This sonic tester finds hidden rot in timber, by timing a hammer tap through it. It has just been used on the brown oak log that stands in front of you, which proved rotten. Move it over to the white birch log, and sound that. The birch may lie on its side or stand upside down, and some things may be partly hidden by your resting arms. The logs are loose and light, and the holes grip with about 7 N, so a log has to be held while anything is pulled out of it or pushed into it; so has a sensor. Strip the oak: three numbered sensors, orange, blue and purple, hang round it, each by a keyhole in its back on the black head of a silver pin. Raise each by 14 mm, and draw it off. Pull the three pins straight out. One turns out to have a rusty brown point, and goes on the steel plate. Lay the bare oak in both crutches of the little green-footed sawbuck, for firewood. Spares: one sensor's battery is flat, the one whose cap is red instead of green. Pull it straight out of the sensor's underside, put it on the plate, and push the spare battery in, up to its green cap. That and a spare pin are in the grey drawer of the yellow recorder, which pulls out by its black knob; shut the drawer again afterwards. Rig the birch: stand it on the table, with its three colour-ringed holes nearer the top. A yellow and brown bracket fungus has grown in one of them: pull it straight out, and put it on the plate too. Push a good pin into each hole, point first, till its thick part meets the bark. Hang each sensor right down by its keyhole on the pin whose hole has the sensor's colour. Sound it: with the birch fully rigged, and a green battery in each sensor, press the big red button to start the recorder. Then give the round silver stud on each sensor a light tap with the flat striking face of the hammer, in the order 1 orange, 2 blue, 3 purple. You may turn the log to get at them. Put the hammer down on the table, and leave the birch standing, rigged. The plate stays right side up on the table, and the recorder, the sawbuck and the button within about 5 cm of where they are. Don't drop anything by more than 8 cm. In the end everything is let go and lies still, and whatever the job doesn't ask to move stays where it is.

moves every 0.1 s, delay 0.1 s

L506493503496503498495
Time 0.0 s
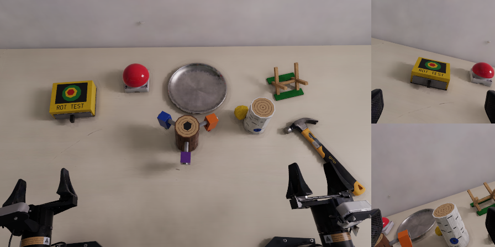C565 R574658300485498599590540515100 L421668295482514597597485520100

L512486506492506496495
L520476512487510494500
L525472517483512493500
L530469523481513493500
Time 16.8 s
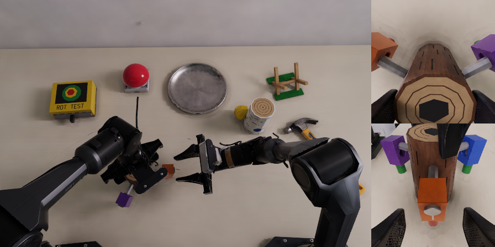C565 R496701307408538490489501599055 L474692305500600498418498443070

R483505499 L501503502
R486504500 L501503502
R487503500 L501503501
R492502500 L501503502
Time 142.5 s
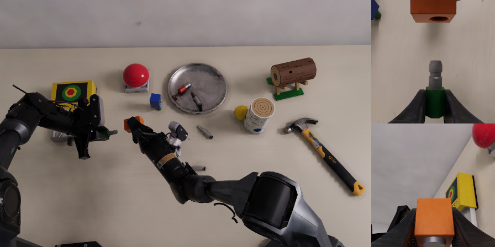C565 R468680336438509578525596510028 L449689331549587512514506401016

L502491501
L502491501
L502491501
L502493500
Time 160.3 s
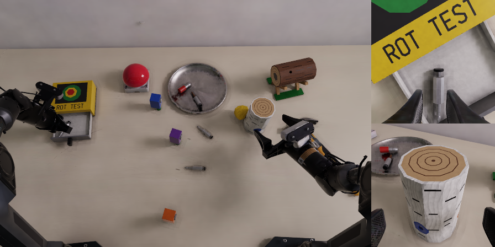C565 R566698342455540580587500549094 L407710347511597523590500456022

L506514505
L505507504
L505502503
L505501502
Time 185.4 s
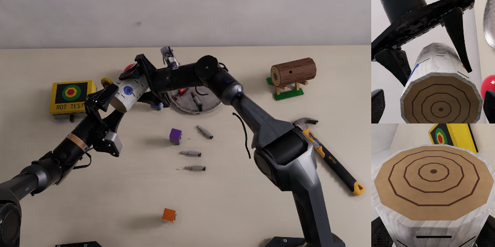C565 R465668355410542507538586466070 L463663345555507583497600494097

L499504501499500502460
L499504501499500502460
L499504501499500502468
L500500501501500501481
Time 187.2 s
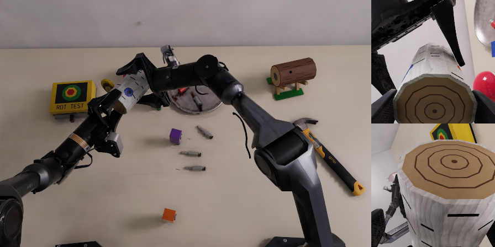C565 R465668355410542508538586466095 L463667346555511583492599492070

R500502500 L501492500501501497490
R501501499 L502492499
R502501499 L502493500
R511497498 L501494500
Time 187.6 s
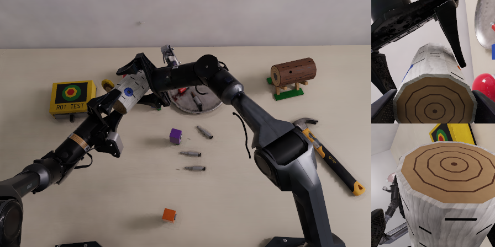C565 R465667355410542508538586467095 L463666345555510583495599491070

R519494497 L501496500
R530491497 L500499505501498504490
R539489498 L499501509499496507490
R541501504501503495460 L497505515497493513490
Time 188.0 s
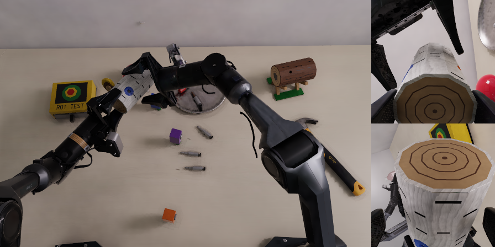C565 R473664354410543508539586467095 L463665346555510583492599493070

R539514509503505491460 L496508518495491517490
R527517508503505492460 L496509514495492514490
R526524510504505489469 L496508511494493514490
R528528514506507487482 L497507510493493514490
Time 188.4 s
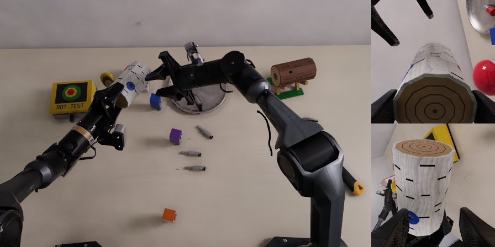C565 R483667355414550512544584467037 L463667350546522586478597487070

R529528516506508487494 L498506509493494514490
R533530517507508486500 L499505506492494514490
R535530517508508486500 L499505503490494514490
R534527515508507486500 L500505501490494513490
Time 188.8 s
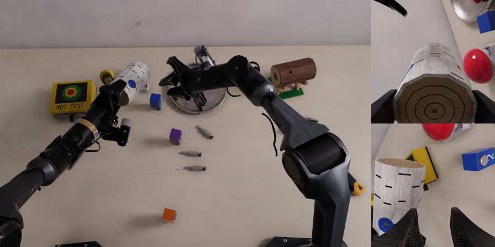C565 R492676359424561521554578470031 L463667353537535586465591479070

R536526514508507486500 L501506496489496513490
R539526513509506485500 L503507492487497514490
R536523512508505486500 L503507491487498512490
R538522512509505485500 L504511486486499512490
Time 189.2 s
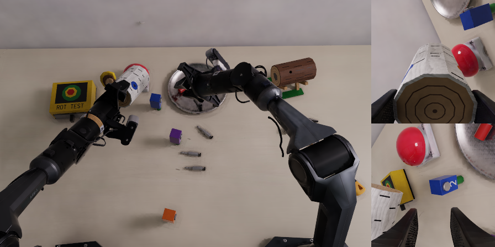C565 R503684363435570531564572473031 L464668351529549582454582467070

R541522511510505484500 L504517482485499512490
R537519510509504486500 L503517482486500511490
R539519509510503485500 L503520478484502511490
R542518508511502483500 L505521474482503510490
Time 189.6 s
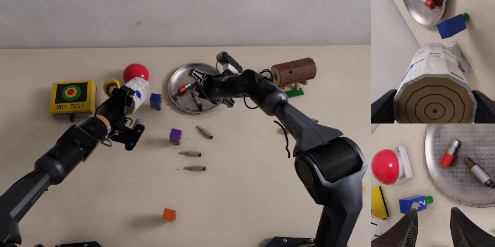C565 R514690365447575539574564477031 L466673346523563574446572456070

R537515507510502485500 L506519476484503509490
R539514506511501485500 L507520471482504509490
R542513505512500483500 L506520466481505510490
R534510504509500487500 L504516471484505509490
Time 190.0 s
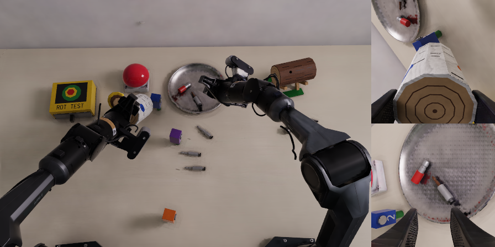C565 R526695366460578548583553483031 L469678339520576562439559447070

R536509504511498485500 L505517466483506509490
R539509502512497483500 L506517461481507510490
R530507502510498487500 L504513468484506508490
R531506501510497486500 L503513464483507508490
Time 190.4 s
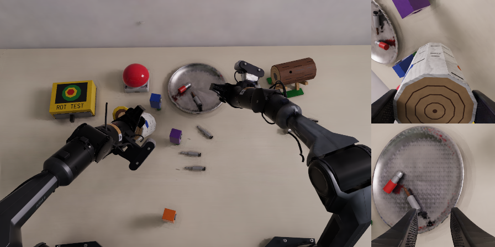C565 R537697367471578555591540491031 L471682329518586548432546442070

R534504499512496484500 L504512458481508509490
R528503499510497487500 L503510464484507508490
R524502497510494488500 L502510459482508509490
R521502494511491488500 L502509455480510509490
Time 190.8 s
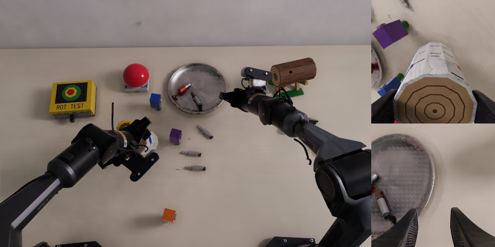C565 R545698366479576561596528498031 L473683321516592536427535441070

R516501495509493491500 L501507461483509508490
R515501493510491490500 L499509464481508509490
R516500490512488488500 L498510466479507511490
R514500485513485486500 L496513472478506513490
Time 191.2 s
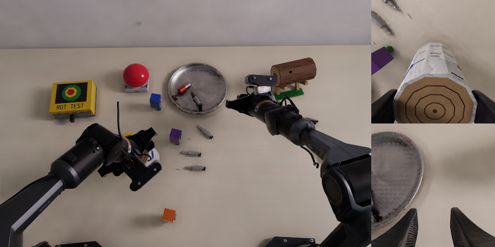C565 R550699363481572567598518509031 L475684313514597521421524443070

R512500482514483486500 L494517477478505515490
R505500478513482488500 L493516482482503512490
R501500475513481490500 L492513484486502509490
R495500470512479492500 L492515484490502507490
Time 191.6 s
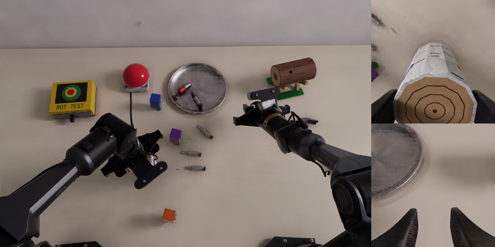C565 R554699357477566572596501529031 L476686310506599508418510443070

R491500467511478493500 L492518484491502506490
R486500463510478495500 L492520485491502506490
R483501460509478497500 L492522484491502506490
R487500470506484498500 L493519485492502506490
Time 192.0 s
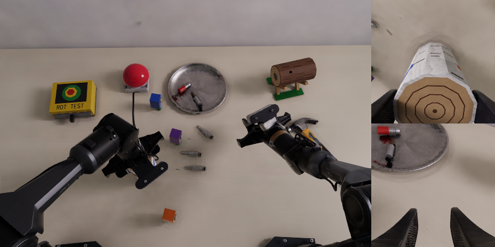C565 R551699344463559571584489553031 L476689310505600506418507443070

R483500471505483500500 L493514485492502505490
R480501468505480501500 L492511485492502505490
R484501475504485502500 L492510485492502505490
R479503485503483503500 L492510485492502505490
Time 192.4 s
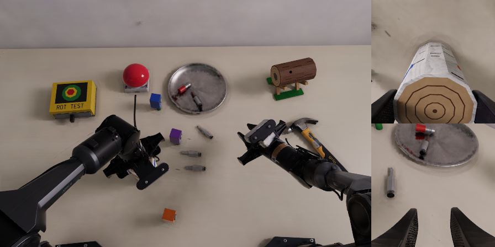C565 R547699336452557567574486566031 L476690310505600506418507443070

R475505494503481504500 L492510485492502505490
R471509497502478506500 L493509487493502505490
R469512496501476506500 L494506490495501504490
R472514493499476508500 L496504492496501503490
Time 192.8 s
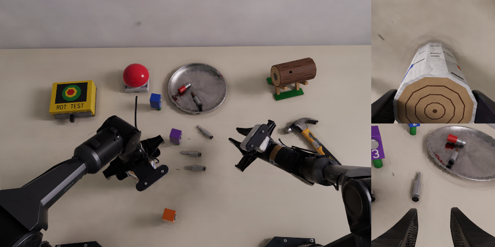C565 R538701334434552555556485582031 L476692308503600503417504444070

R474516490497476508500 L496503493497500502490
R477517485495477509500 L497503495498500502490
R480517481494477509500 L497503496
R483517477493478509500 L498502497
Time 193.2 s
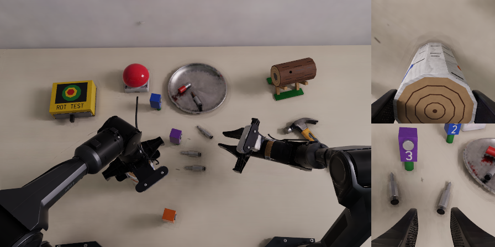C565 R530706331419548533533491594031 L475692307502600501417502444070

R486516476493478509500 L498502498
R491511482494486507500 L498502498
R489509487495491506500 L498502498
R487509491496495505500 L498502498
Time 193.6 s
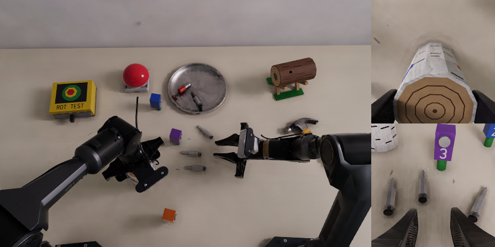C565 R526710326412545516516496599031 L475692307502600501417502444070

R487508493496496505500 L498502498
R486507494497497504500 L498502498
R488505497498499503500 L498502498
R488504498498499503500 L498502498
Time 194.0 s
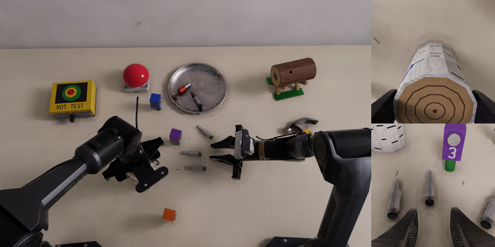C565 R523713324411543512512499599031 L475692307502600501417502444070

R489504499498500503500 L498502499
R490505499498500502500 L499501499
R493504498
R494504498
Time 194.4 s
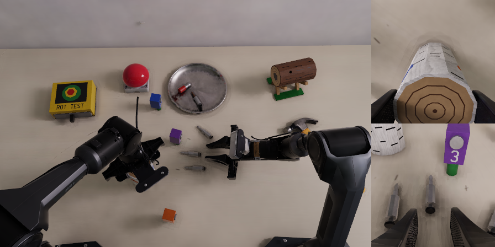C565 R520713325410543511512499599031 L475692307502600501417502444070

R495505498
R496505498
R498504498
R499504498
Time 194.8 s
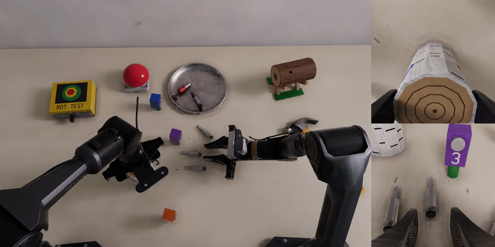C565 R519714325410543511512499599031 L475692307502600501417502444070

R499504498
R499502498
R499501498
hold
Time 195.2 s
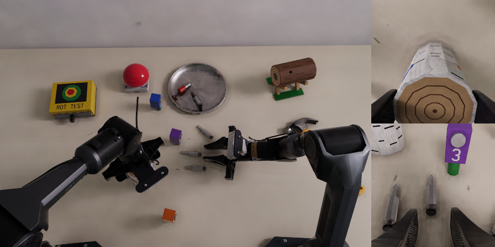C565 R519715325410543511512500599031 L475692307502600501417502444070

R499499498
hold
hold
hold
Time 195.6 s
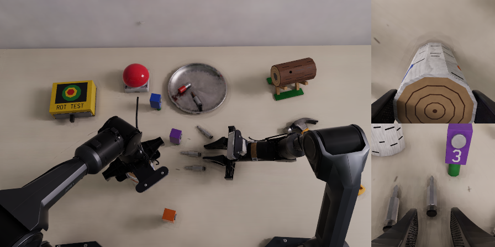C565 R519715324410542511512500599031 L475692307502600501417502444070

hold
R494503500
R488507501
R482510502
R478512504
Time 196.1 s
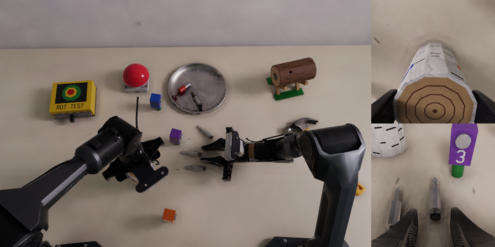C565 R515716323410542510512502599031 L475692307502600501417502444070

R481510506
R485509506
R493506506
R498504505
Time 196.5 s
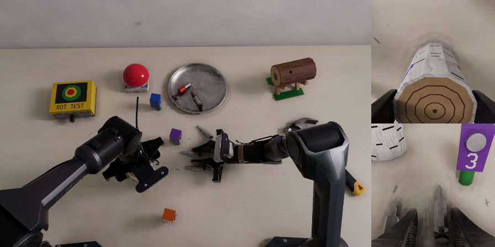C565 R509719324409541510511502599031 L475692307502600501417502444070

R500504504
R501504504
R502504504501500499476
R502504504501500499476
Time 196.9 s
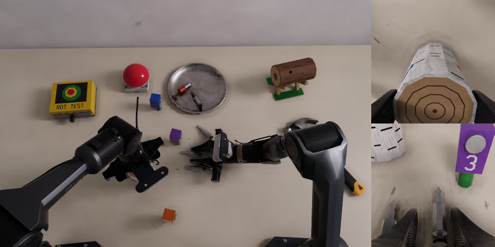C565 R509718324409540510512501599018 L475692307502600501417502444070

R501504503501500498489
R502504501
R502504501
R502504501
R502498501
R502492500
R500476499499499499490
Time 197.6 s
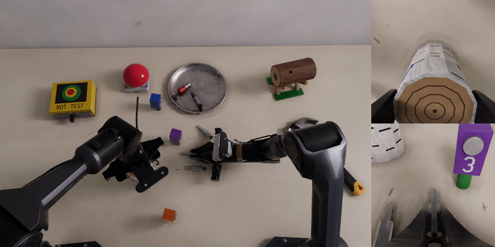C565 R509718325409541510511500599011 L475692307502600501417502444070

R497461497
R492444489499496502490
R488435483499495502490
R484450473499492502490
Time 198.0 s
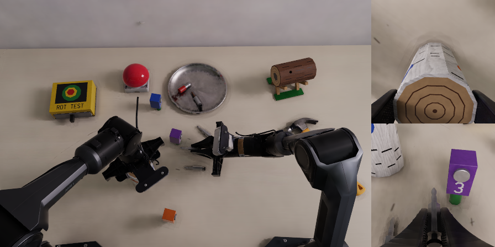C565 R508705325410543510510499599011 L475692307502600501417502444070

R482469468499491502490
R484483468499491501490
R488488476499493501490
R491491480499495501490
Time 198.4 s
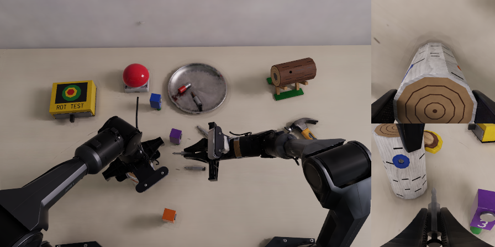C565 R503698316410543501501500600011 L475692307502600501417502444070

R492494481499495502490
R493496482500496502490
R493495484500496502490
R493494486500496502490
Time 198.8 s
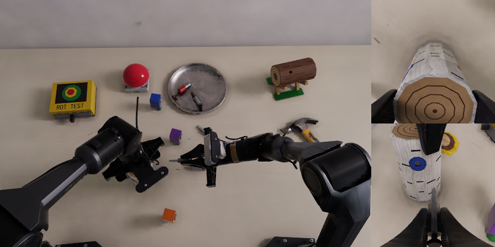C565 R502699312410544498498500600011 L475692307502600501417502444070

R494494488500497503490
R494494488500497503490
R494494488500497503490
R495494489500497503490
